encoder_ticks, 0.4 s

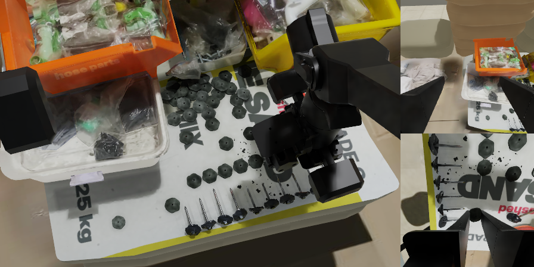R joints -9 104 55 -43 0 -99, 277 -213 38, -4 0 -100, 100 1 -4, 13. L joints -1 69 73 -44 0 1, 349 165 328, 75 -1 -66, -3 -100 -2, 86. Camera 104 5 739, 33 -11 -94, -31 -95 0
1950,3229,2672,1556,2052,919,13,2041,2839,2874,1543,2051,2062,86

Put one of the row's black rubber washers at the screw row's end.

1796,3146,2604,1544,2061,760,6,2041,2839,2874,1543,2051,2062,86
